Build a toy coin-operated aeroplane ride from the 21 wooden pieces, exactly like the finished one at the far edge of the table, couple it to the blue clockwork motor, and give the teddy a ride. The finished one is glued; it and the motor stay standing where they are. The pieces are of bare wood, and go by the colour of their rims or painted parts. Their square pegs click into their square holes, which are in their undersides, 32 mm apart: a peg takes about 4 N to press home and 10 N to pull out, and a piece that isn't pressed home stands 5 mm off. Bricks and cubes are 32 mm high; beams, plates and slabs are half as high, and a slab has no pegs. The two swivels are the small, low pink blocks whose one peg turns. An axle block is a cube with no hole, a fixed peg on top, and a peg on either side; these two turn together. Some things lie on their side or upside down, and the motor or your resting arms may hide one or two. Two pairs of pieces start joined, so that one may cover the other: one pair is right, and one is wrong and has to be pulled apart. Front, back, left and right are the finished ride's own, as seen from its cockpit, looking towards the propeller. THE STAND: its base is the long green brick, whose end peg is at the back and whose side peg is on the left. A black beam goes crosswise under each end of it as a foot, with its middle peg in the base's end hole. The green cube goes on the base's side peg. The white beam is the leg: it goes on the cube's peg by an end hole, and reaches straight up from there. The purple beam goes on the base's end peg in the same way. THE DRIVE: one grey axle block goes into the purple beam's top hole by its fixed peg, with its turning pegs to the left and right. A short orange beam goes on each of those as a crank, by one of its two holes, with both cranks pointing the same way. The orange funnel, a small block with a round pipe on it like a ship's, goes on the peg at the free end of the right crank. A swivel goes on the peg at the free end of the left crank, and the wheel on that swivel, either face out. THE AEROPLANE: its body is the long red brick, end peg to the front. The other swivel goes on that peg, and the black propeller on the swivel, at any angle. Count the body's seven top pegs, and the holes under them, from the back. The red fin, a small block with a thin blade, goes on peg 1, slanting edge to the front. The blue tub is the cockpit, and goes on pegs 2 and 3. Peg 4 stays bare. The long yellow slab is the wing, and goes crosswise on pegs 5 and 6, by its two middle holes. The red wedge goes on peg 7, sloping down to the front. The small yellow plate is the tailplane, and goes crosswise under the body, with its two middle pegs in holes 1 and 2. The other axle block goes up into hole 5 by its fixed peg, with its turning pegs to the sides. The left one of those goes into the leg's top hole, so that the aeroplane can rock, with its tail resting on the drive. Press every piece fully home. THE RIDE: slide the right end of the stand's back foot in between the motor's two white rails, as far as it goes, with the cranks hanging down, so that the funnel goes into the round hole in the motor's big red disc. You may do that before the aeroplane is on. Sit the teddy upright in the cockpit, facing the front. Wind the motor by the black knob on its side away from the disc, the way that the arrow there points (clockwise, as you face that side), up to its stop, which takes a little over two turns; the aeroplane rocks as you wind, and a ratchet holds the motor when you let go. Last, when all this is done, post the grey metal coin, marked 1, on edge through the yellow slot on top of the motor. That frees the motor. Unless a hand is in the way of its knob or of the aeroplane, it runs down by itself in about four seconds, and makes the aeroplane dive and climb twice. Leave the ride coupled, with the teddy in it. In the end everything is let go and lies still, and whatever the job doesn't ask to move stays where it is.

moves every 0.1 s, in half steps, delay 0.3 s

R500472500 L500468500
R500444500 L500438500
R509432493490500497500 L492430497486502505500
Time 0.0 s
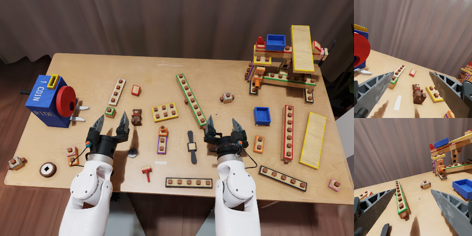C562 R538680350499519598596527496081e535660208 L445678352508509599594467495081e436659209

R519436486478500496500 L485444493473504508500
R529440484471500494500 L477444492469504513500
R531446485469500494500 L478452496469504513500
R531448485471500492500 L478450498469504513500
R531448485471500492500 L478452498469504513500
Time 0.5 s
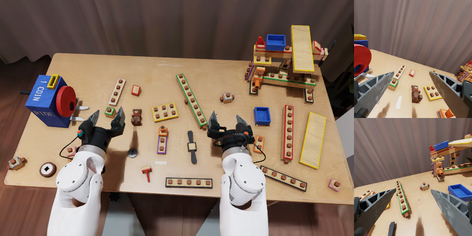C562 R540670348498533595597524493081e536660209 L443667351510526596596470498081e434659211

R531448487469500494500 L478448500471504512500
R535448487469496489500e711448575 L476450500469504513500
R538456477459496485500e702426590 L473464490457510520500e278434631
R546454470451496484500e687408607 L468462483448512524500e290404654
R551448464444496481500e682380615 L460458479440512529500e305378669
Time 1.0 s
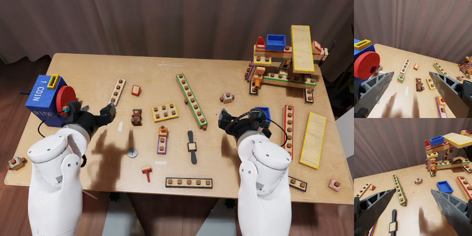C562 R546660344499556583597521487081e550659220 L439658349510551586597477502081e427660225

R559444461440496479500e714310615 L452456474433512534500e274300675
R567442456438496477500e716258607 L441452471429512538500e277242671
R586440451436500473500e688228589 L421452464425508542500e304204653
R600444452444506475500e635248561 L399456464429500542500e351212615
R605446463456514478500e585290533 L379456470439490539500e400244575
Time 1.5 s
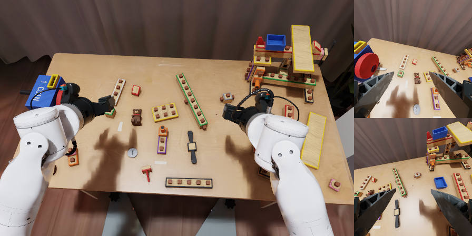C562 R546653341495574567598516489081e579644236 L442652350515568572598480498081e398647246

R581458481477514486500e541374511 L388460483462484527500e442326531
R546470498493508493500e516444501 L421468494481486514500e470402504
R516486503 L463478509500492506500
hold
hold
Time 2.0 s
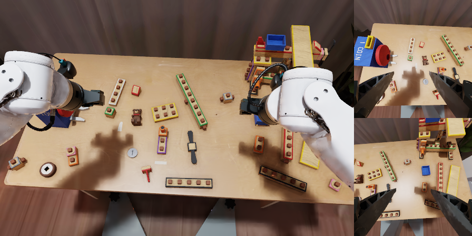C562 R558645334505591540599501486081e601606248 L432646344503591541600498497081e376608266

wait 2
L501476488499504492500
L502452478499508484500
L506450479507506483464
L520466478511506485464e476464458
L535510481511504493478e486480473
